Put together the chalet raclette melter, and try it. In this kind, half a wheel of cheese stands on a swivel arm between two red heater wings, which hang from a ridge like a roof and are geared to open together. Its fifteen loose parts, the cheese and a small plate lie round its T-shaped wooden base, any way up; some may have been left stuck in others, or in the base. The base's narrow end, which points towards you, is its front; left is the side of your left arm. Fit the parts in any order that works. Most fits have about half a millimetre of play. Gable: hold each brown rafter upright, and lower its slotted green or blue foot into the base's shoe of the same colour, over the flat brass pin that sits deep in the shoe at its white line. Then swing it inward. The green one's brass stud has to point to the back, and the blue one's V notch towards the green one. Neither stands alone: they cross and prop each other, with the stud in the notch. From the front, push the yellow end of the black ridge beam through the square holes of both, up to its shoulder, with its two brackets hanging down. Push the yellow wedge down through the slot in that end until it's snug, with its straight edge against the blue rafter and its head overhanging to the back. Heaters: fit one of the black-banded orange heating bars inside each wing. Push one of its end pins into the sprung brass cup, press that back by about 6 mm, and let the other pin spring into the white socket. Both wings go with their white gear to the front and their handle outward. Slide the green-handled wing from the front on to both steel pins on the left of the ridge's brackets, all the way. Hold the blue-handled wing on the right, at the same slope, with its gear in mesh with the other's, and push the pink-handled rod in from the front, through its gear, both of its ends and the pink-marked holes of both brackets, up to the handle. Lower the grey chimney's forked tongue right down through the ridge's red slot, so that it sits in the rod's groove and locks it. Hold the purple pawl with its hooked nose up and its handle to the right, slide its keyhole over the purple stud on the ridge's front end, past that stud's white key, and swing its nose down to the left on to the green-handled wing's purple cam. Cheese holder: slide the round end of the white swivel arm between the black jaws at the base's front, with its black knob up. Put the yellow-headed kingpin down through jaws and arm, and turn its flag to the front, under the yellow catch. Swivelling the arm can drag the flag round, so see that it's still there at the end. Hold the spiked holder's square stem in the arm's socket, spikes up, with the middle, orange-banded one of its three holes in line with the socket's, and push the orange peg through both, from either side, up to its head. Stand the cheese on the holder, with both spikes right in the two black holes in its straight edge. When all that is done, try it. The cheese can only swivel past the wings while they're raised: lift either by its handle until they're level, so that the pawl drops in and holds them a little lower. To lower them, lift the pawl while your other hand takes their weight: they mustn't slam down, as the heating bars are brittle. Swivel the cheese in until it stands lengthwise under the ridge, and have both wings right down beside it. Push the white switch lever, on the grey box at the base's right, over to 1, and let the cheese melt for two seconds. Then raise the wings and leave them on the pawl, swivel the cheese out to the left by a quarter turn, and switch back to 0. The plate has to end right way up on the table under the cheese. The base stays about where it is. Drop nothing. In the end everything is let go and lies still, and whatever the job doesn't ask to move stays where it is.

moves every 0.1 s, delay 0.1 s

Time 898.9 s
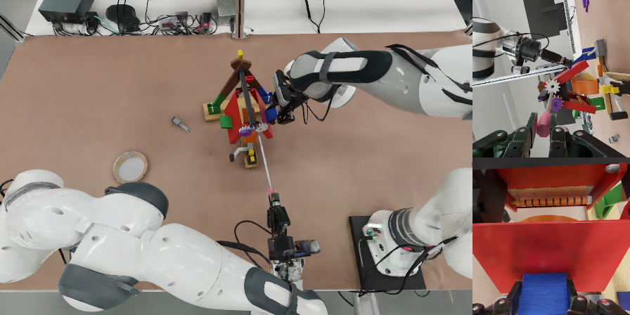C570 R524698365450586493482498598050e601572285 L520679287490495599483599503016e442612254

L502502501
L502502501
L502502500
L502502500
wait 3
R501500500501499500490
R501501499
hold
hold
R502501499
R502500499
R502500499
R502500499
R502500499
R502500499
R502500499
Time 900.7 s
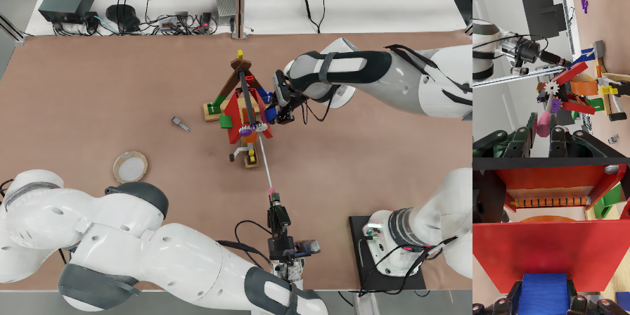C570 R524698365450586493482497598050e601572285 L521680287491496599483599503016e442612254

R502500499
R501500498
hold
hold
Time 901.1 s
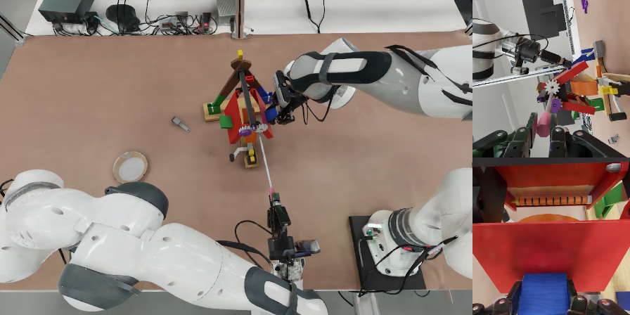C570 R524698365450587493481497598050e601572285 L521680287491496599483599503016e442612254

hold
hold
R500498499
R500498499500500500490
R500498499
R500498499
R500498499
R500498499
R500498499
R500498499
R500498499
R500498499
R500498499
R500498499
R501498499
R501499499
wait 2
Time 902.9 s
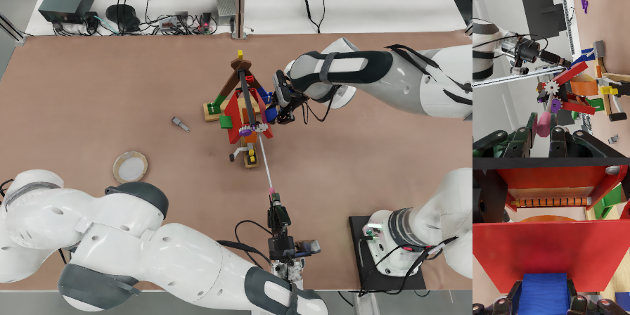C570 R524698365450586493481497598050e602572285 L521680287491496599483599503016e442612254

R502500499
R502501499
R502500499
hold
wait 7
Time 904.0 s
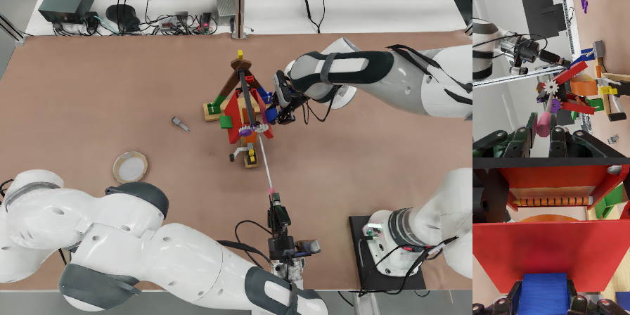C570 R525698365450587493481497598050e602572285 L521680287491496599483599503016e442612254

hold
R498500500
R497500500
R496500500
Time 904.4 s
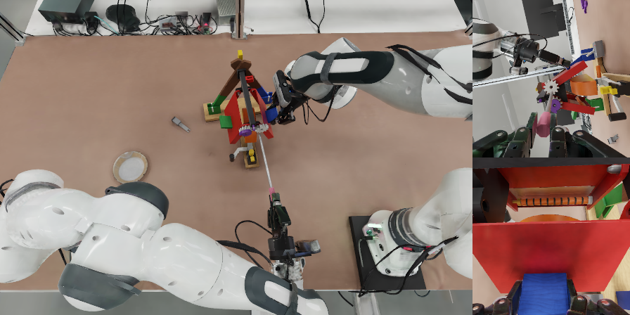C570 R525698365450587493481497598050e602572285 L521680287491496599483599503016e442612254

R494500499
R493500499
R492500500
R492500500
R492500501
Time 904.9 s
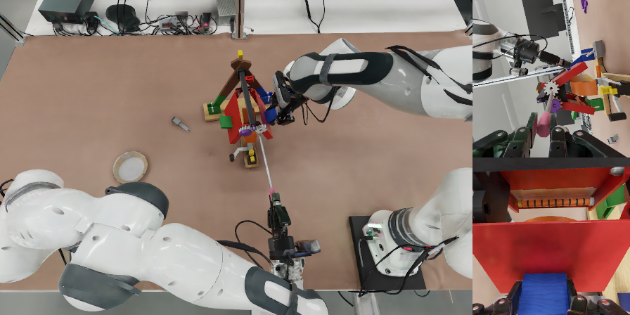C570 R524698364451587493481497598050e602572285 L521680287491496599483599503016e442612254

R493500502
R494500503
R494500503
R494500504
R495500503
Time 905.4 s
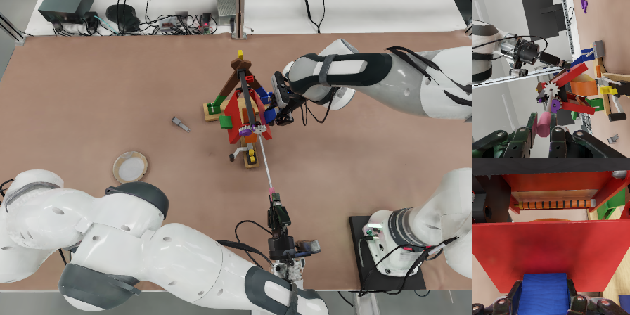C570 R523697364450587493481497598050e602572284 L521680287491496599483599503016e442612254

R496502503
R498502503
R498502503
R497503503
R497504504500501499490
R496504505
R495505506
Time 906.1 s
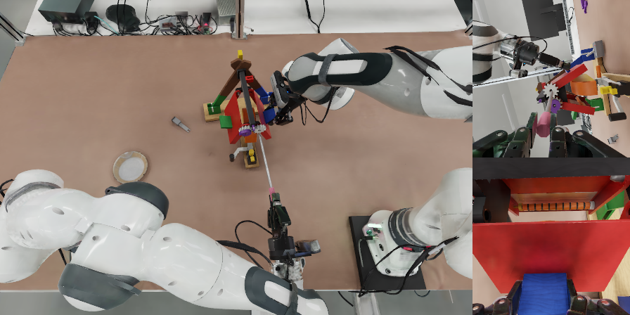C570 R523697364450586493481497598050e602572284 L521680287491496599483599503016e442612254

R495505505
R495505505
R496505506
R496505506
R496505506
R496505506
R496505506
R496504505
R497504504
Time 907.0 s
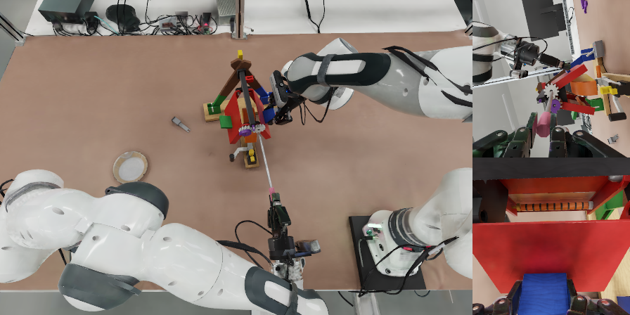C570 R522697365451587493482497598050e601572285 L521680287491496599483599503016e442612254

R498503502
R499502501
R500502501
R500502501
R500502501
R500502501
R500502501
R500502501
R500502501
R500502501
R500502501
R500502501
R500502501
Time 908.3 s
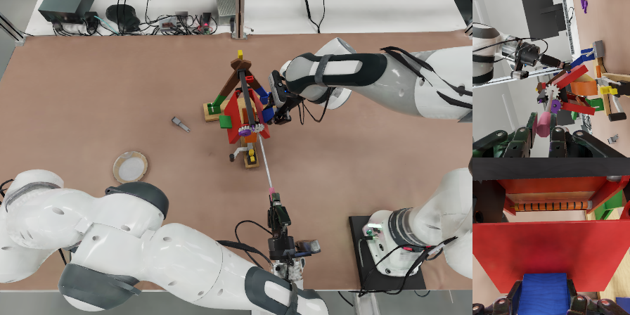C570 R521698365451587493482497598050e600573285 L521680287491496599483599503016e442612254

R500502501
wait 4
L499500503
L498501506
L497501508
L496502510501500501490
L496502513
L495503514
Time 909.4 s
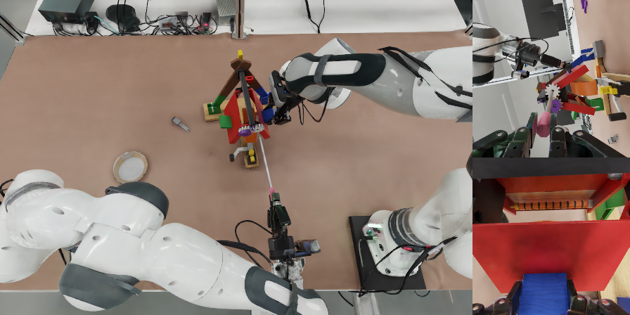C570 R521698365451587493482498598050e600573285 L521680288491496599483598503016e442612254

L496502513
L497502510
L498501508
L498501507
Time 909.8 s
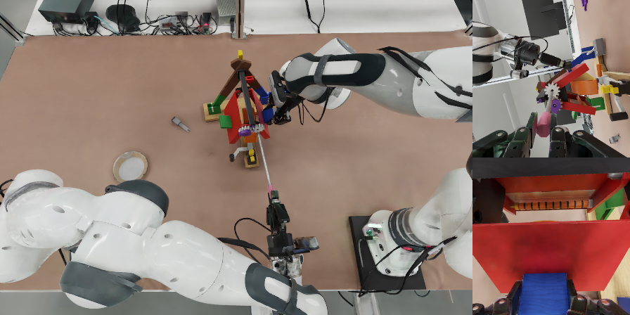C570 R521698365451587493482498598050e600573285 L520680290490495599482598503016e442612255

L498500507
L498500507
L498500507
L498500507
L498500507
L498500506
L499500504
L500499502
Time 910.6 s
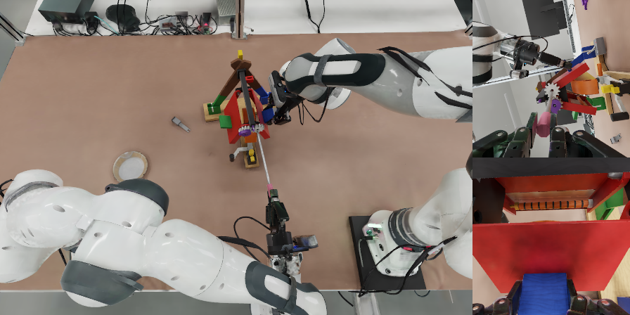C570 R521698365451587493482498598050e600573285 L520681291490494599481598504016e442612255

hold
hold
hold
hold
hold
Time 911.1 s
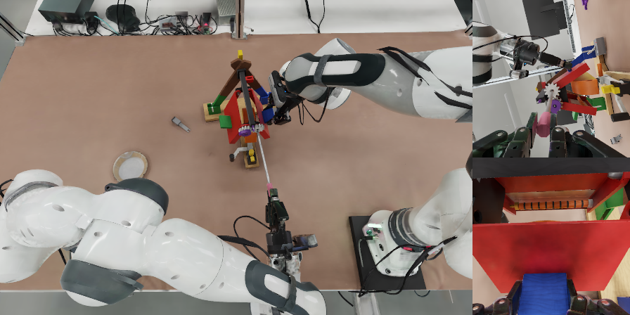C570 R521698365451587493482498598050e600573285 L520681291490494599482598504016e442612255

hold
hold
hold
hold
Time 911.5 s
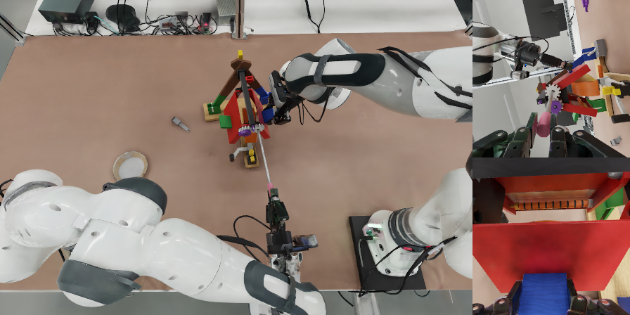C570 R522698365451587493482498598050e600573285 L520680291491495599482598504016e441611255

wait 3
L499501500501498499490
L499501499501497499490
hold
L499501498
L499502497
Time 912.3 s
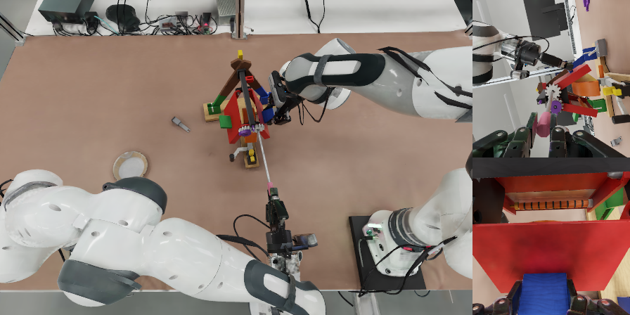C570 R522698365451587493482498598050e600573285 L520680292491494599483598504016e441611256

L499502497
L499502497
L499502497
L499502497
L499502497
L499502497
L498502497
L498502497
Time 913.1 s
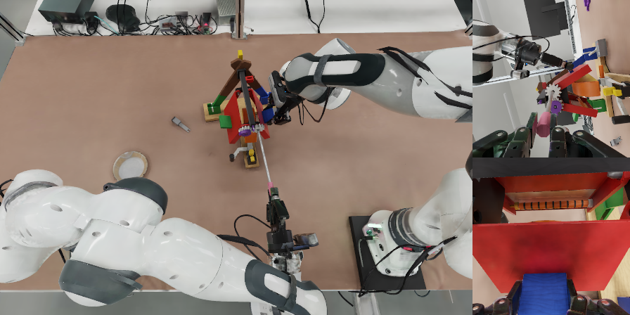C570 R522698365451587493482498598050e600573285 L520680292490494599483599504016e442612255

L498502498
L499501498
hold
hold
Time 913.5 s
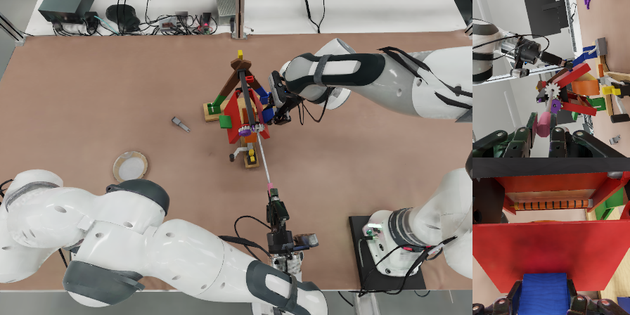C570 R522699365451587493482498598050e600573285 L520681291489494599483599505016e442613255

hold
hold
hold
hold
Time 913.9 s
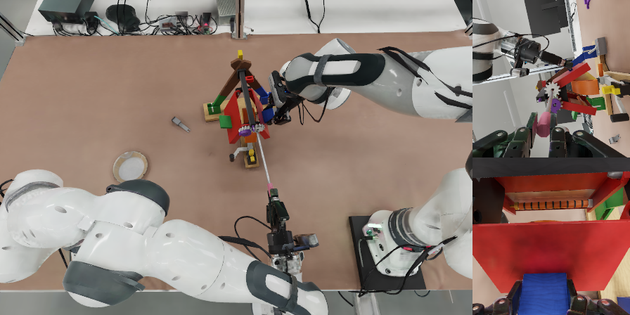C570 R522698365451587493482498598050e600573285 L520681291489494599484599504016e442613255

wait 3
L500500501499502501490
L501501501499503502490
L501501501499503502490
L501501501499503502490
L501501501499503501490
L501501501499503501490
L501501501499503501490
L502500501499503501490
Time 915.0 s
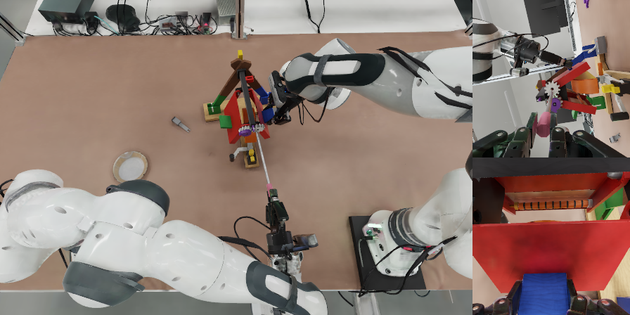C570 R522698365451587493482497598050e600573285 L519681291489494599483598504016e442613255

L502500501499503501490
L502500501499503501490
L502499501499503501490
L502499501499503500490
L502499501499503500490
L502499501499503500490
L502499501499503500490
L502499501499503500490
L502498501499503500490
L502497502
L501496502
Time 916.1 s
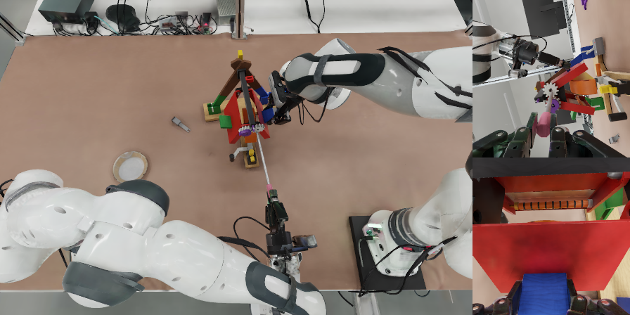C570 R522698365451587493482497598050e600573285 L519682291490494599482598504016e442613255

L501496502
L501496502
L501497503
L502497503
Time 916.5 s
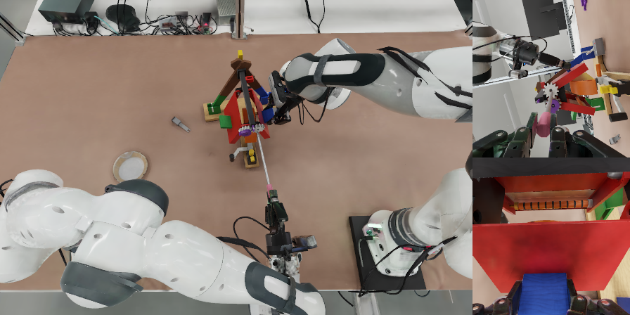C570 R522698365451587493482497598050e600573285 L519682291490494599482598504016e442612255

L501497503
L501498503
L501498503
L501498503
L502498503
L502498503
L502497504
L503497505
L503498505
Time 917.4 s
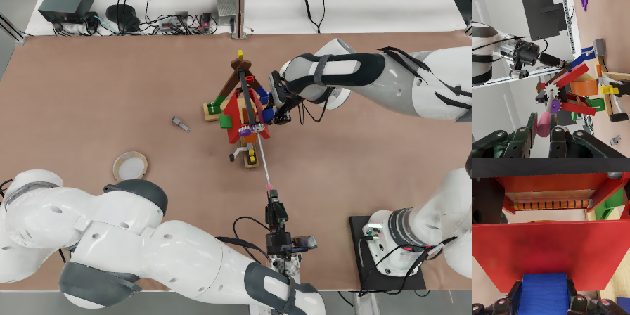C570 R521698365451587493482497598050e600573285 L520681290491495599482598504016e442612255

L503498505
L502498504
L502498504
L502499504
L502499504
L502499504
L502499504
L502499504
L502498503
L502498502
L502499501
